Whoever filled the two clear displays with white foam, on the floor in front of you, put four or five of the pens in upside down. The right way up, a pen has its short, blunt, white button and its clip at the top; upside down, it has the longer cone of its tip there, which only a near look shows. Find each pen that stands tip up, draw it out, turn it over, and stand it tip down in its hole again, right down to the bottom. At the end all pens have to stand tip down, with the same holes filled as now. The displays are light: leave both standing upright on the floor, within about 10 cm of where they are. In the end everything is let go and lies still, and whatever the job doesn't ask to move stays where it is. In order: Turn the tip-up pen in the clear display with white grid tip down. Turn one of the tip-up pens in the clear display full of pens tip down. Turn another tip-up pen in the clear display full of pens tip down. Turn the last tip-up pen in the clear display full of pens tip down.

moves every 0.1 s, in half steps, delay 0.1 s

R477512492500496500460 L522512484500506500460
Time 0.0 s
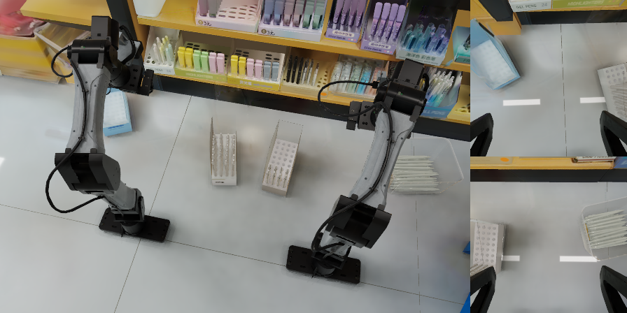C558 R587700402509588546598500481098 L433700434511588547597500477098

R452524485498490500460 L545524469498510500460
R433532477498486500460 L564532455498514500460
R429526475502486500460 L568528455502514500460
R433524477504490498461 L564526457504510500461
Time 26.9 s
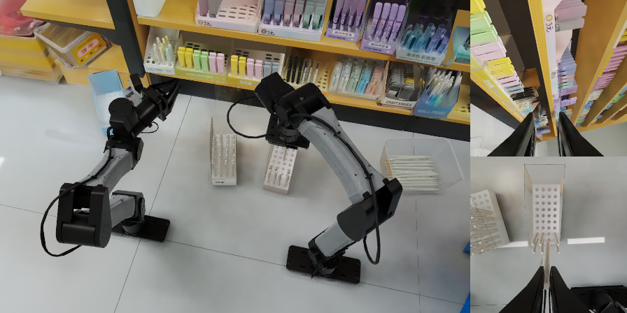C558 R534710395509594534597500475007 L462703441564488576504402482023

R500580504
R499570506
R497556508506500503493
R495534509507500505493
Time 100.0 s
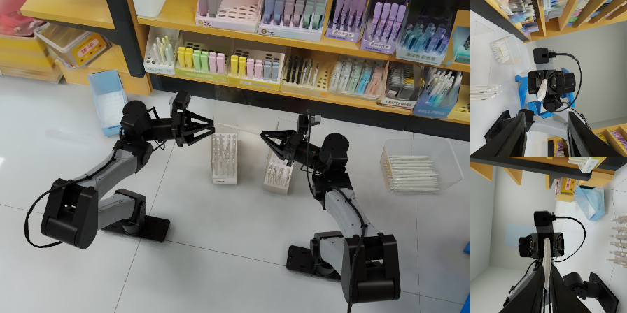C558 R518708401413496548504599516007 L487706405600495504496402481039

R497492490506494499493
R499494494
hold
hold
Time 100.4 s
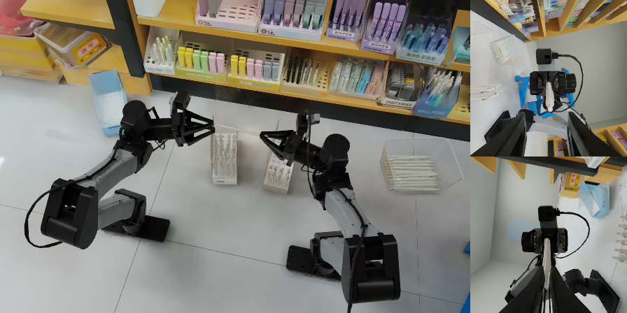C558 R517706399411494545504598519007 L487706405600495504496402481039

hold
hold
L514496497502502502500
L525494493502504504500
L527494493
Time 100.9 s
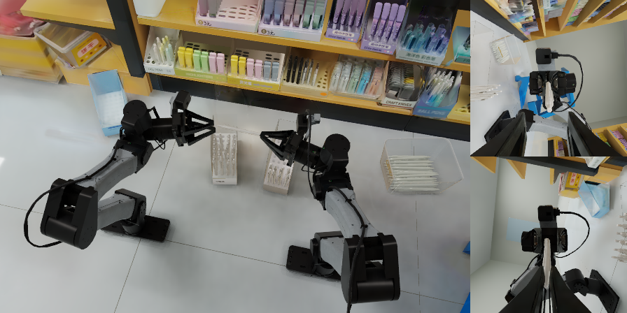C558 R517706399411494545504598519007 L488706405600495503496402480039

L524504500
L521512504494496505500
L521514504494496503500
L519510504
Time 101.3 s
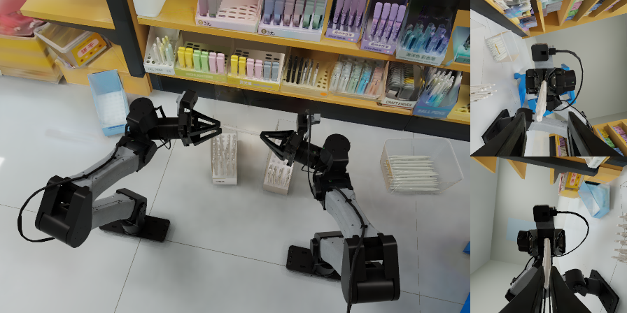C558 R517706399411494545504598519007 L492704403600496500496402479039

L517508506
L517506504
L513506505
L509504505
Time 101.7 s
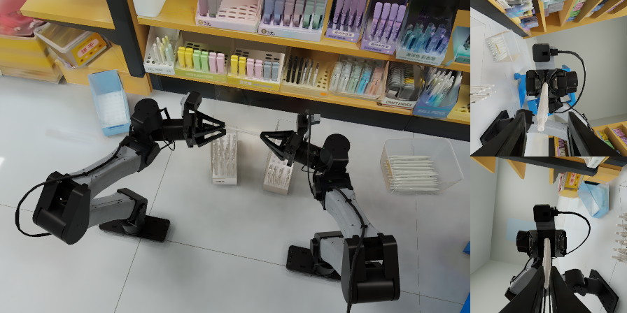C558 R517707399411495545504598519007 L494705403600497501497402481039

L503504508500498502483
L501504506500500502483
L500504504500500502491
L500506502
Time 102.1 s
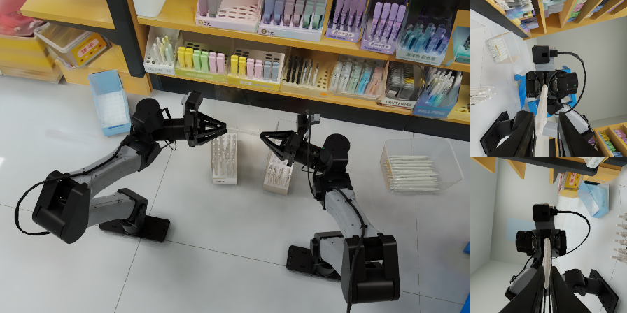C558 R517707399411495545504598519007 L495705403600497502497402480023

L500506502
L500504502
L500502500498500500477
L500500500500500500477
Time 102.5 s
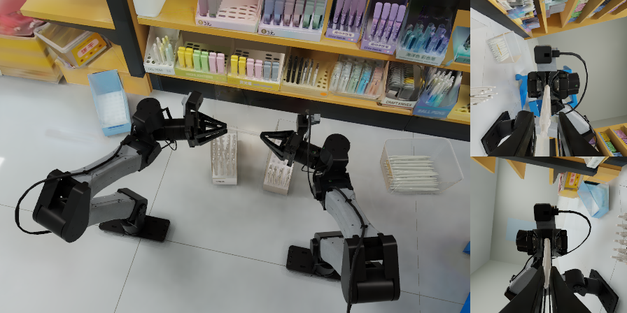C558 R517707399411495545504598519007 L495706403600498502498402480015

L500498500500500500492
L500498498500500500493
L500500500500500500493
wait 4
R500500500500500500517
R500500500500500500517
R500500500500500500514
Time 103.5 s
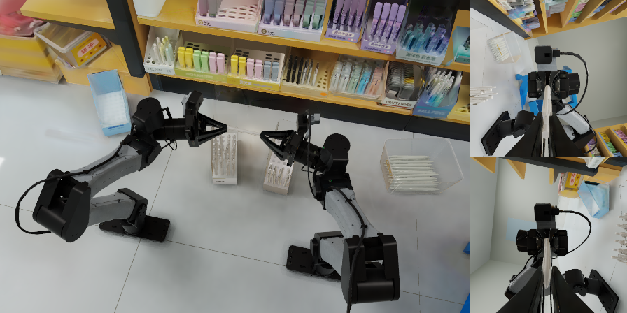C558 R518706399411495545504598519016 L495706403600498502498402481008

hold
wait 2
R530502499500504500500
R560500498500508500500
R554502497500506500500
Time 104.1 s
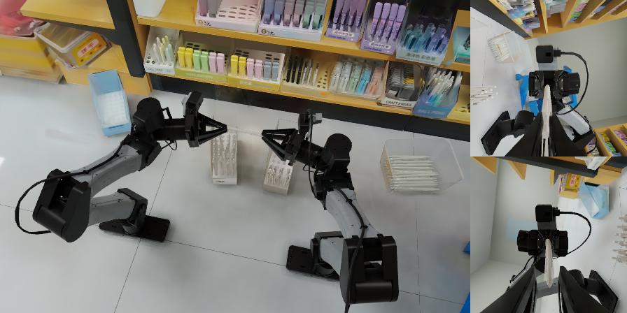C558 R520706400412494547505598520023 L495706403600498502498402481008

R541506506496512502540 L487494507501498512493
R532510519494518505540 L475488515503496526493
R526512519494518505540 L466480520506496538493
R518512516494514505536 L461490516503498546493
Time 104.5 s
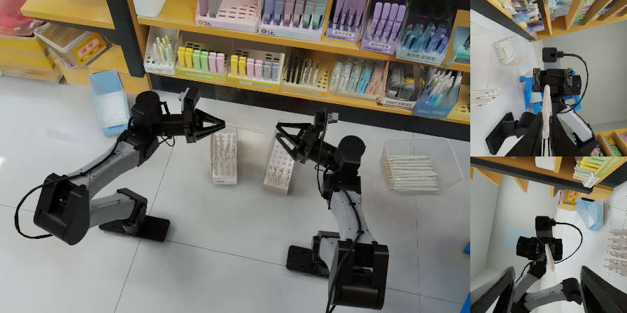C558 R528704402416493554507597522067 L493702406600503505504403478008

R507514507494508505526 L463518512495498555493
R505514506494506505509 L463536510488498562493
R504514504492504505500 L464542506488496563493
R502516504492504505500 L464540506490494563493
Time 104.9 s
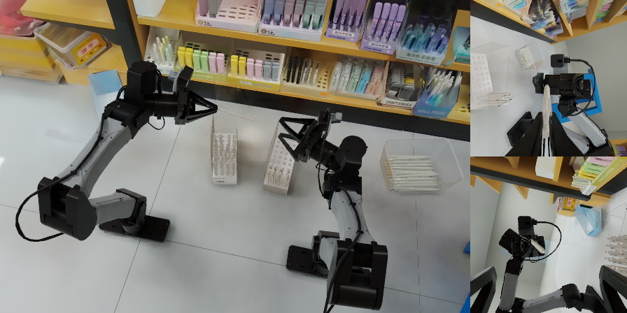C558 R530704403418493557507597522097 L489695411597524510526408471008

R502514502494502503500 L466540501490494563493
R502508502 L468530503494494563493
L472530505494492565493
L476530504494492565493
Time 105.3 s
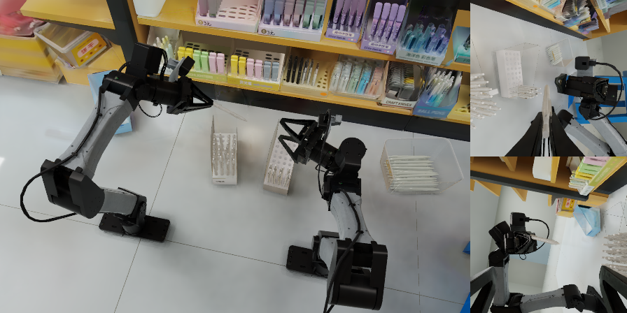C558 R530706403419493558506598519097 L485695415585550514552419473008

L478532504496490565493
L479532506496488565493
L483534508496488565493
L485534510498486564493
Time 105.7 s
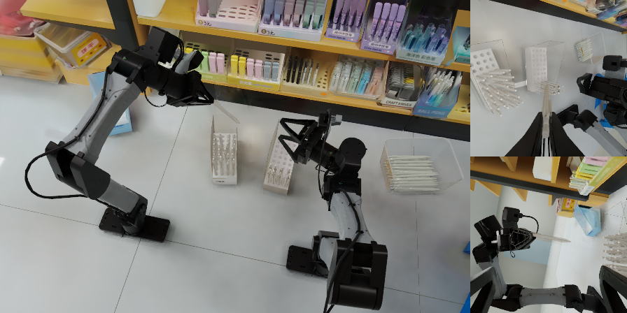C558 R530705403419493558506598519097 L486695417568571517573437472008

L487538511498484564493
L489540509498482564493
L491542507500480564493
L490544505504478562493
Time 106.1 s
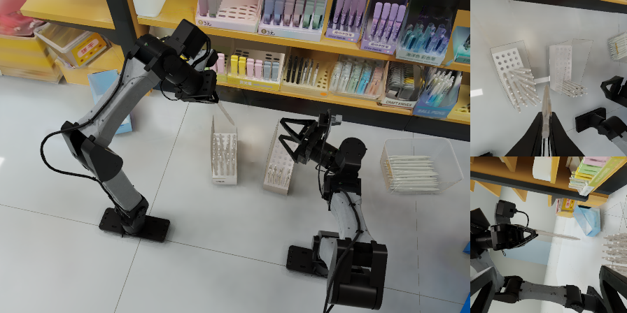C558 R530706403419493558506598519097 L489697419546586521587461471008

L484546502503478554493
L478542502504478542493
L476536504503480532493
L480530504503484526493
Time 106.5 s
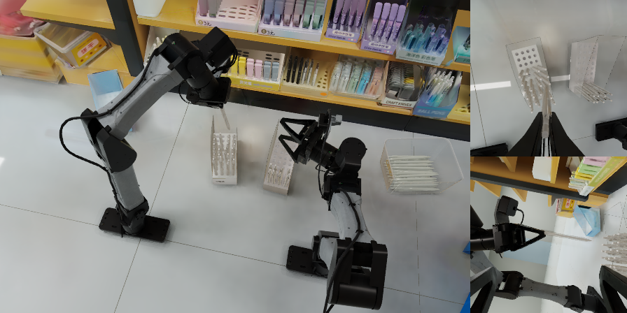C558 R530706403419493558506598519097 L491702419525593525595481474008

L486532501500488524493
L490536501500488524493
L490536501500490522493
L488532499500490520493
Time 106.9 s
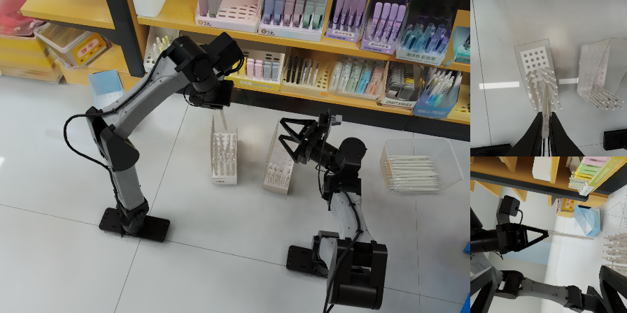C558 R530706403419493558506598519097 L491704419518594529597489476008

L486528499498490516493
L486524499495492515493
L488524499495492513493
L488522497495494513493
